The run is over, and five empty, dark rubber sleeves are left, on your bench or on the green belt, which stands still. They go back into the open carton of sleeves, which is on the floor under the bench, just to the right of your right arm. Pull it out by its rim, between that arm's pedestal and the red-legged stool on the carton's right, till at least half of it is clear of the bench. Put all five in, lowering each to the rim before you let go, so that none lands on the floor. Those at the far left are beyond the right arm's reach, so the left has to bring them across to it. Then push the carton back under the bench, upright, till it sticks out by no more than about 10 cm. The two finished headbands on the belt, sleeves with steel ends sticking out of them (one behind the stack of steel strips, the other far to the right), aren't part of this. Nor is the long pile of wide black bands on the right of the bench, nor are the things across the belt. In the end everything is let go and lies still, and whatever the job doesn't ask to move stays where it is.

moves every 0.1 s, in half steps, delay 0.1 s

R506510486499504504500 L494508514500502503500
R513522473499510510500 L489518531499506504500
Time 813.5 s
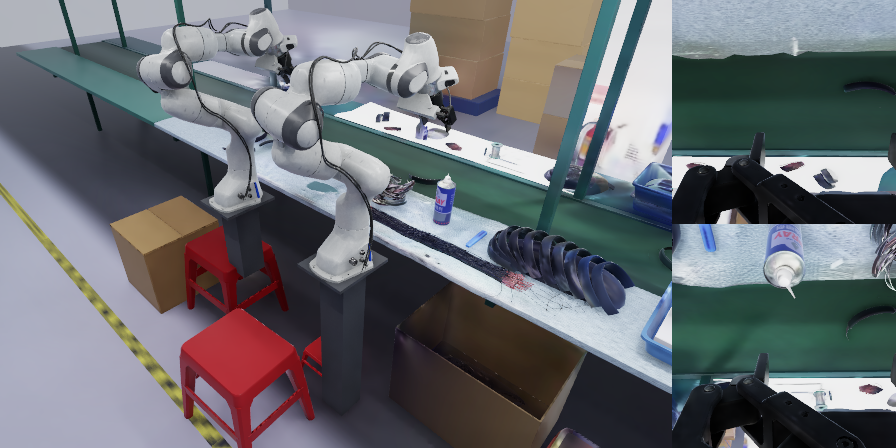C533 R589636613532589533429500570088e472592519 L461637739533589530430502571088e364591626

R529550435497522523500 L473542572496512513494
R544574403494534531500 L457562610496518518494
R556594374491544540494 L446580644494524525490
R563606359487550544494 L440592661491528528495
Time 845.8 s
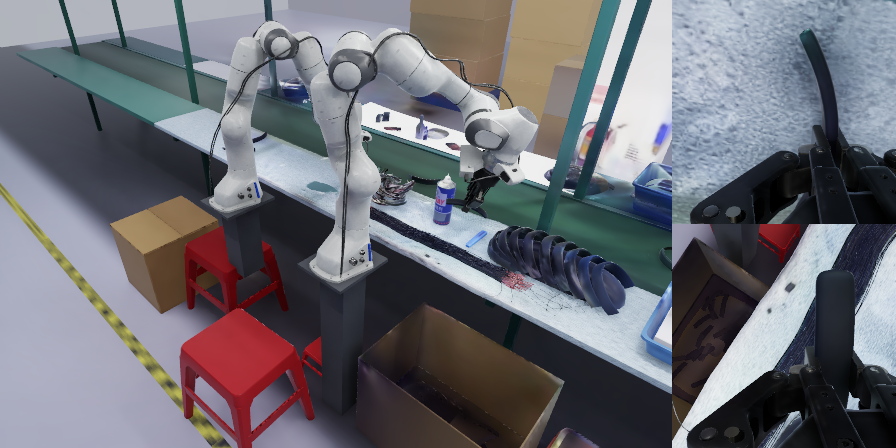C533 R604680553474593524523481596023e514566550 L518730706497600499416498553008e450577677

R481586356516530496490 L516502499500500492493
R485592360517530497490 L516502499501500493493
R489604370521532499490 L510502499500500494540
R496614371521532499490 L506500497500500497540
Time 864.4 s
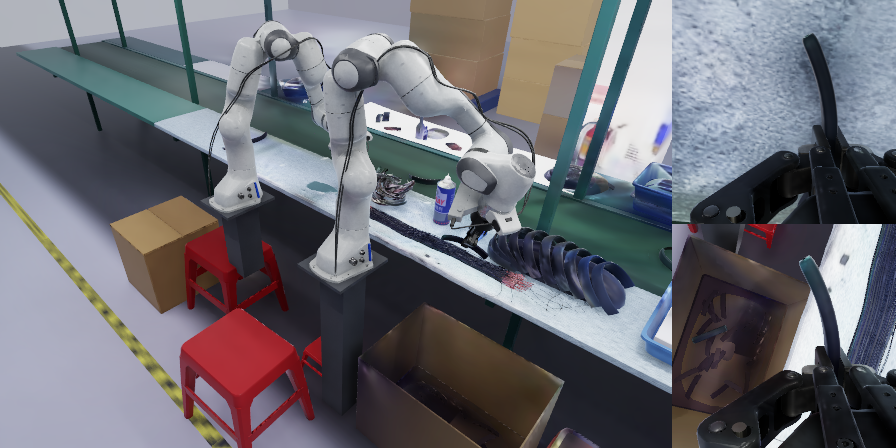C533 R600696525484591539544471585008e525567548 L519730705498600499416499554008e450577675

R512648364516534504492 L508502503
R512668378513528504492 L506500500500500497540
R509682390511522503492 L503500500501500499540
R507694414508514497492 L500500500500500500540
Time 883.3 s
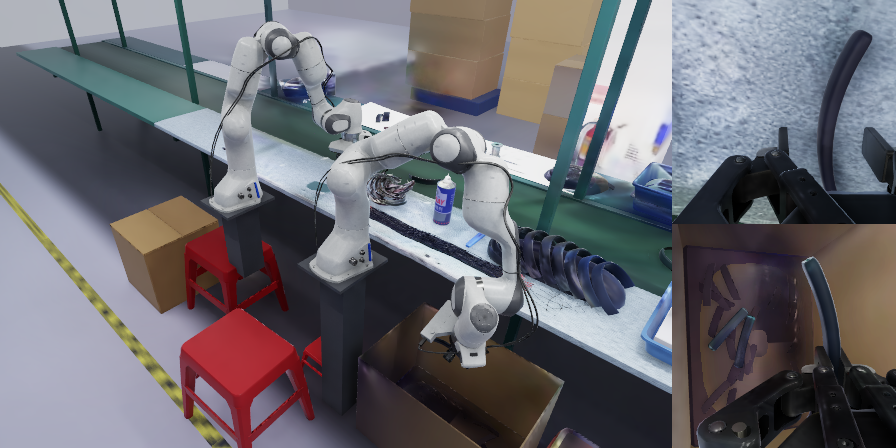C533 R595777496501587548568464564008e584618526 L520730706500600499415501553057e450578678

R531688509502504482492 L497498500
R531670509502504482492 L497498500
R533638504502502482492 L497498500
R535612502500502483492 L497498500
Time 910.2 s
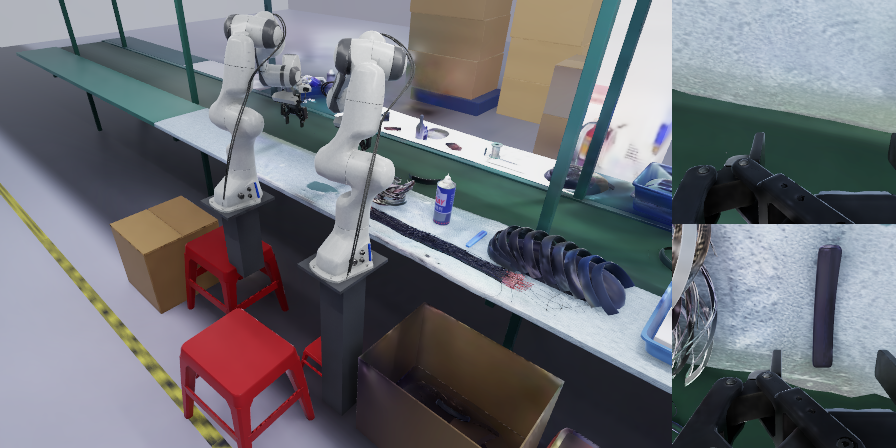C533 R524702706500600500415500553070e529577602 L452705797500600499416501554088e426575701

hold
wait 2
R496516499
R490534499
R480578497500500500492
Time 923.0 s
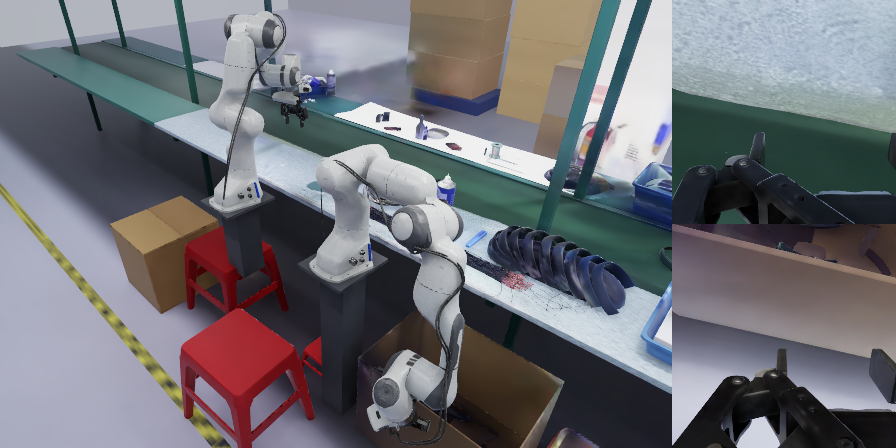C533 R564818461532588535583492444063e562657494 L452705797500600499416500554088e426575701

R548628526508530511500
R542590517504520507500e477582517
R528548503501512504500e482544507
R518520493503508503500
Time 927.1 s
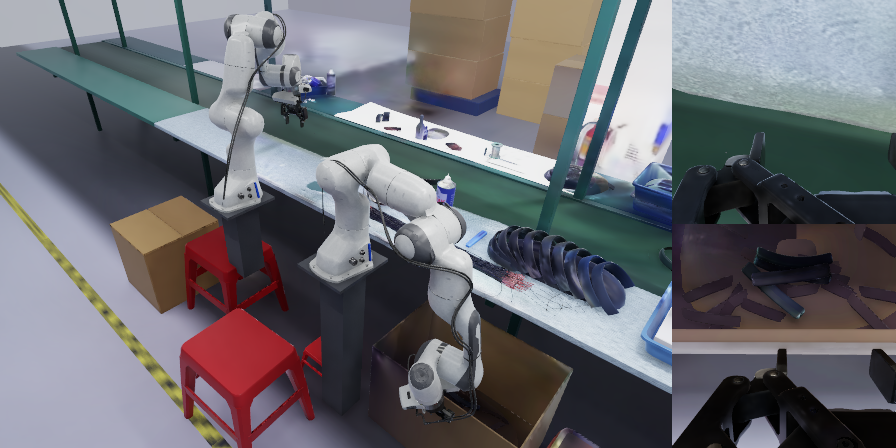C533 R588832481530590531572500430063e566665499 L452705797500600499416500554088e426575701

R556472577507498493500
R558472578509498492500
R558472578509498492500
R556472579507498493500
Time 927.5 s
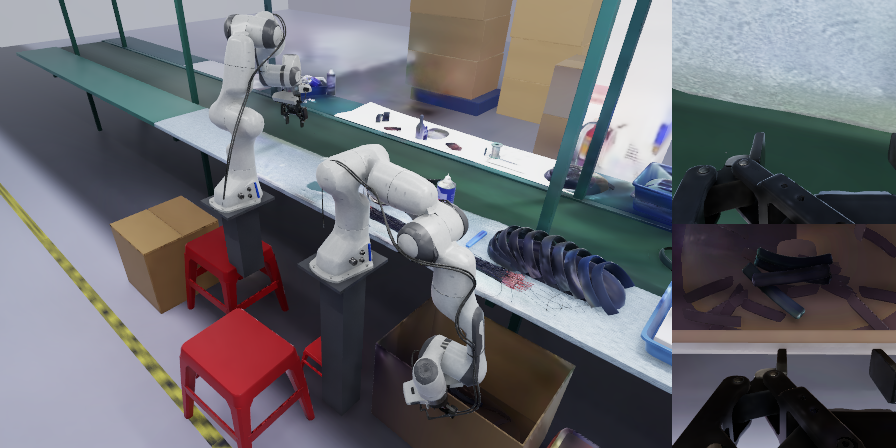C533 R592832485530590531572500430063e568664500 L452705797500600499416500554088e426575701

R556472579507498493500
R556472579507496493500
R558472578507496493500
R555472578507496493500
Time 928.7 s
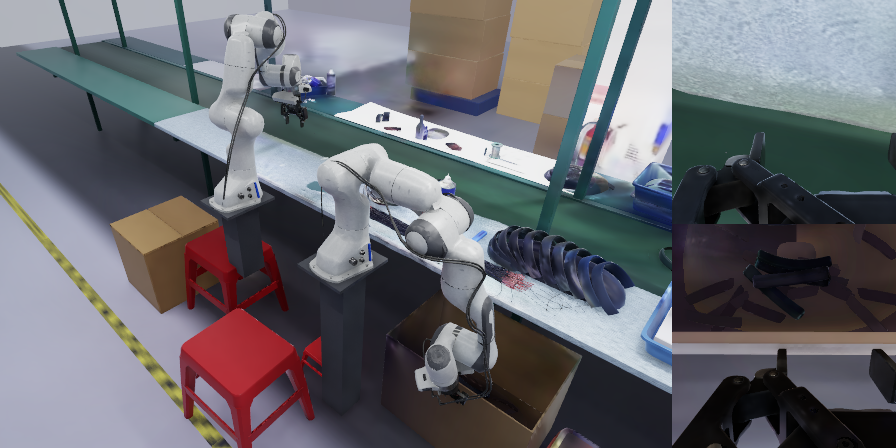C533 R603830496530590531572500430063e573662504 L452705797500600499416500554088e426575701

R552472578507498493500
R552472578507496493500
R552472578507496493500
R552470578507496493500
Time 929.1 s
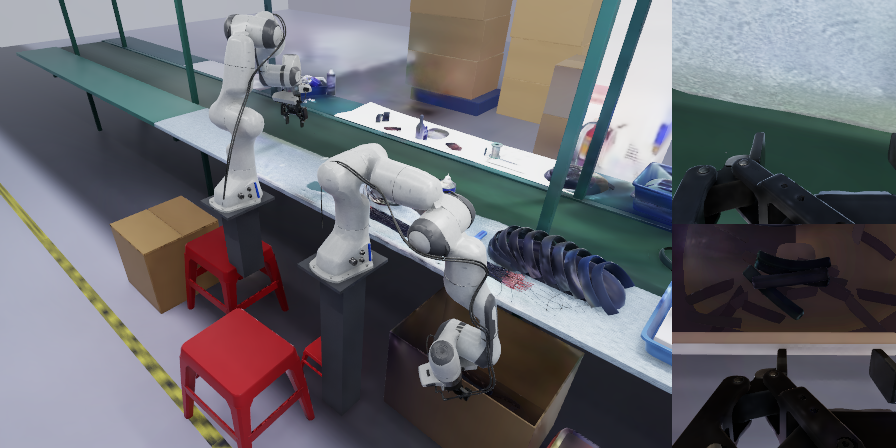C533 R606829499530590531571500430063e574662505 L452705797500600499416500554088e426575701

R546472572507496493500
R539474565507496493500
R515476541507498493500
R493476518507498493500
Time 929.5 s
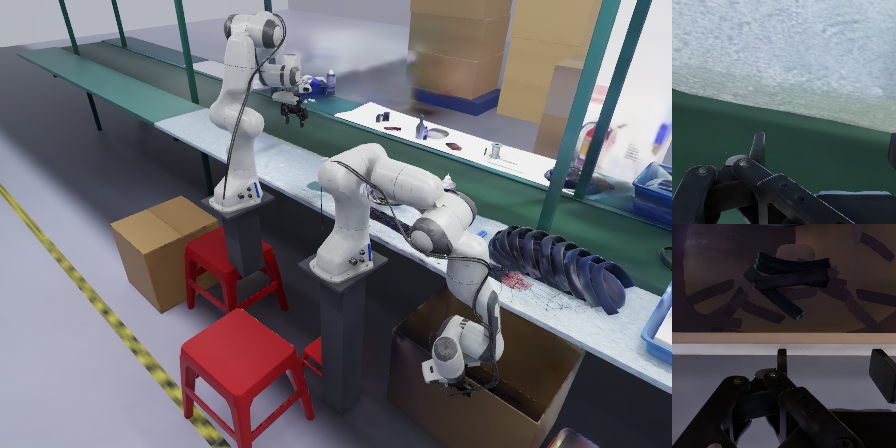C533 R609829502530590531572500430063e576661506 L452705797500600499416500554088e426575701

R472474497507498493500
R451470476507498493500
R446470469506496494500
R437460459504496496525e483456474
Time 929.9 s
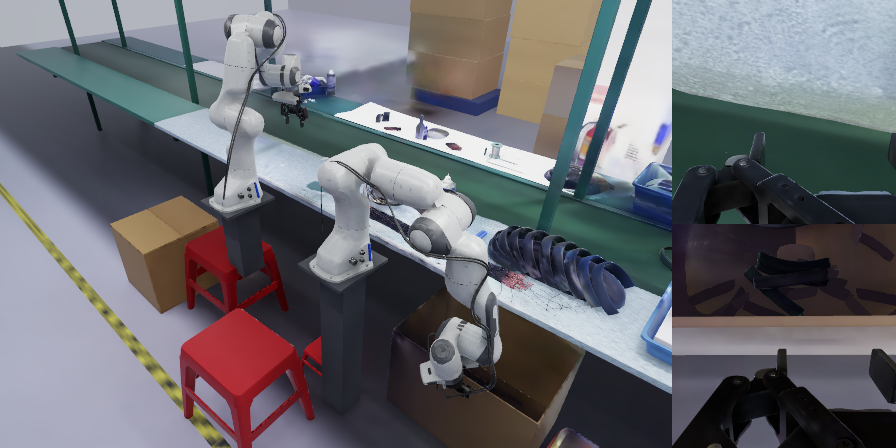C533 R606828499532589532571500430063e574661505 L452705797500600499416500554088e426575701

R438452460503496497525
R442448464503494497522
R458452480503494497512
R453436479503494497500
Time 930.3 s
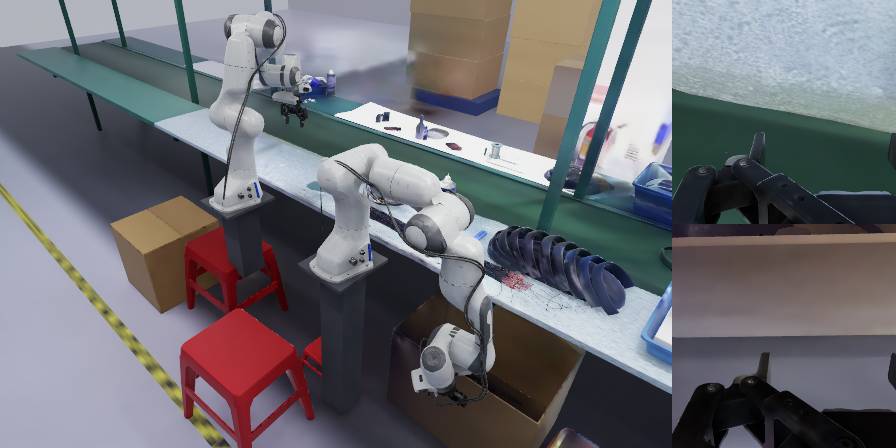C533 R599825491532589532570500429086e572657501 L452705797500600499416500554088e426575701

R446420474503494497500
R455428483503494497500
R469442494501494496500
R480458508503494494500
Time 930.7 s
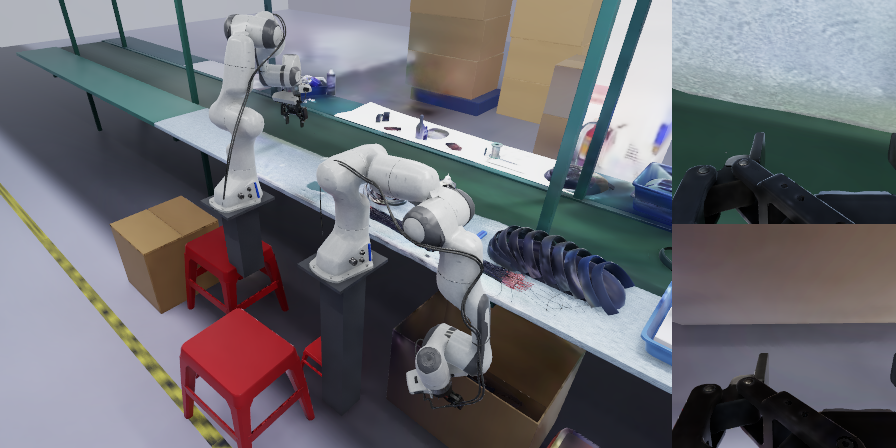C533 R594819485532589532571500429088e570652499 L452705797500600499416500554088e426575701

R486472517503494497500
R487478518503494497500
R489480517503494497500
R491482511
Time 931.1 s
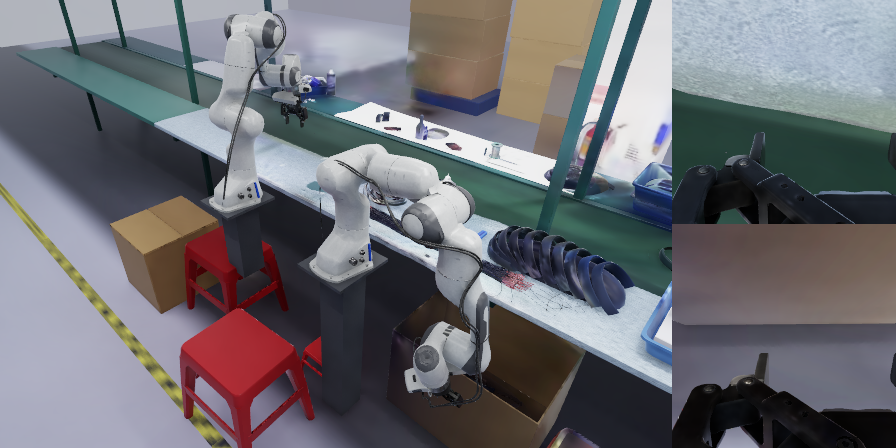C533 R592817486532589533571500430088e569649498 L452705797500600499416500554088e426575701

R496484504
R497490500
R499496499
hold
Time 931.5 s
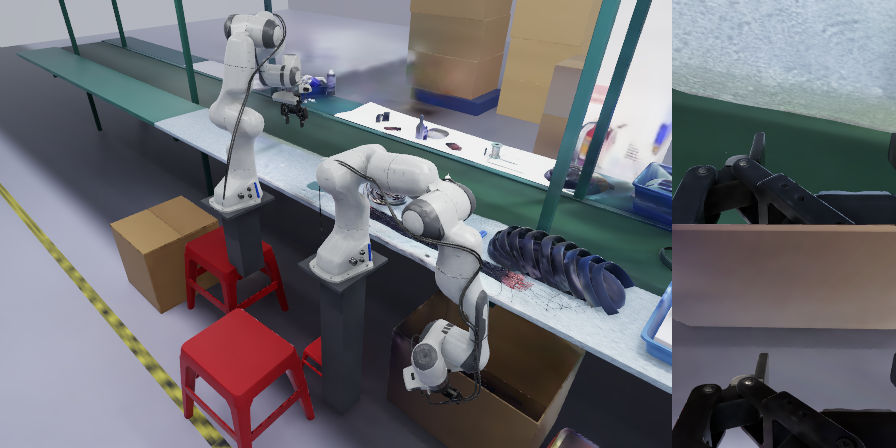C533 R591814487532588534573500431088e569647498 L452705797500600499416500554088e426575701

R501504499
R501506499
R501506499
R501506499
R501506499
R501506499
R501506499
R501506499
R501506499
R501506499
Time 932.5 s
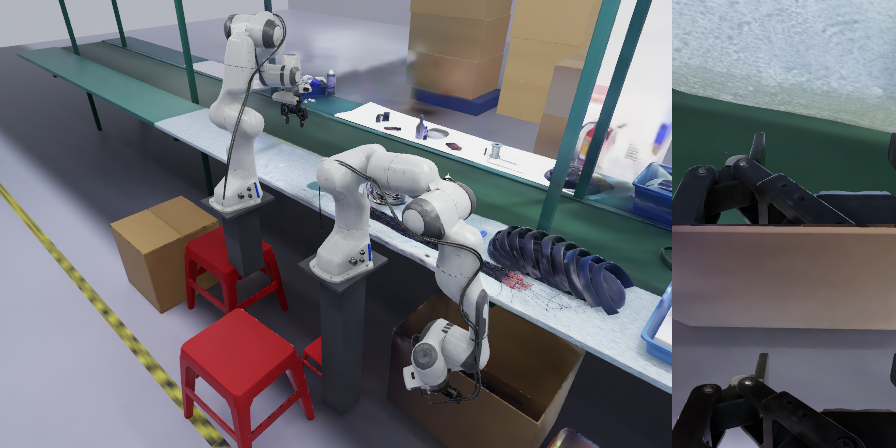C533 R591814487532588534573500431088e569646498 L452705797500600499416500554088e426575701

R500504497
R501504496
R501504496
R503502497
hold
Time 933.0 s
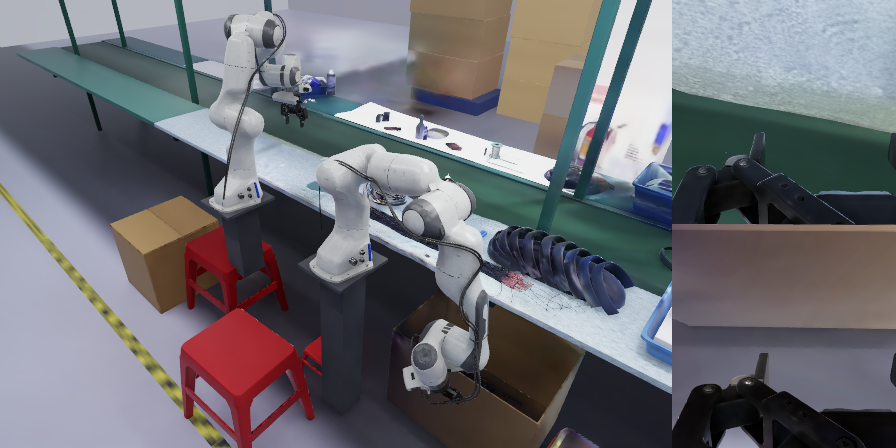C533 R591814487532588534573500431088e570647499 L452705797500600499416500554088e426575701

hold
hold
hold
hold
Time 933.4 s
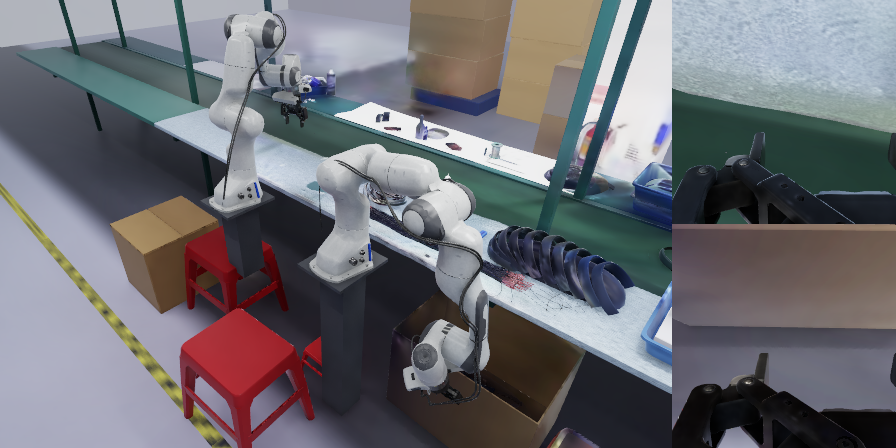C533 R592815487533588534573500431088e570647499 L452705797500600499416500554088e426575701

hold
hold
hold
hold
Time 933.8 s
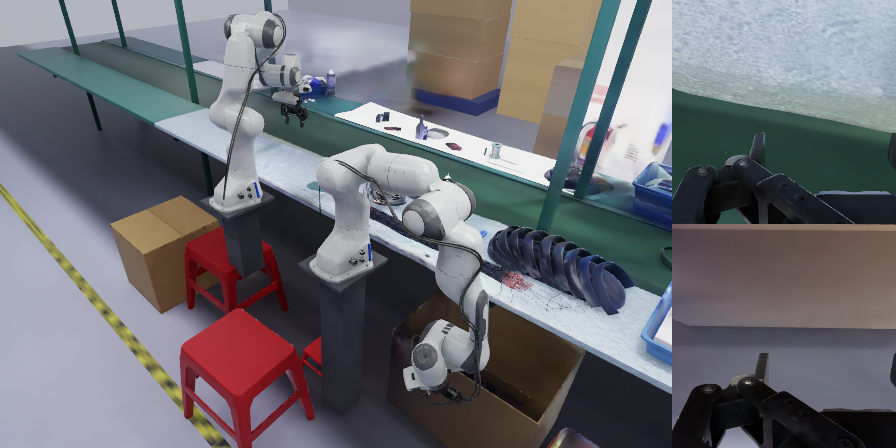C533 R592815487533588534573500431088e570647499 L452705797500600499416500554088e426575701

hold
hold
hold
hold
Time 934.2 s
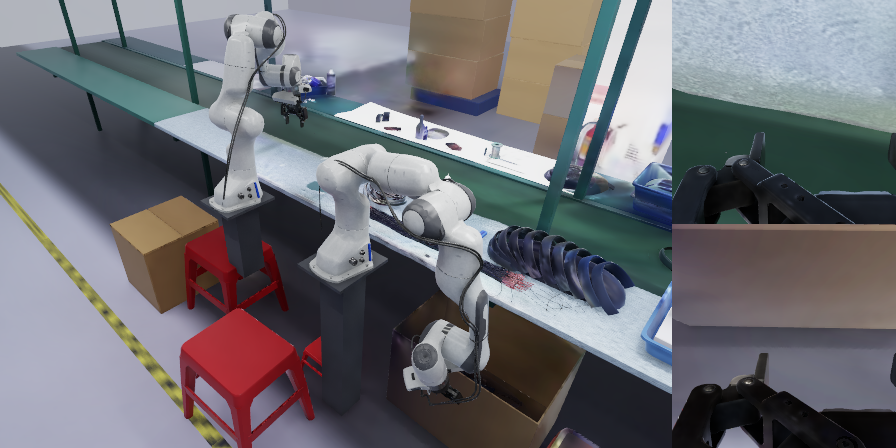C533 R592815487533588534573500431088e570647499 L452705797500600499416500554088e426575701

done
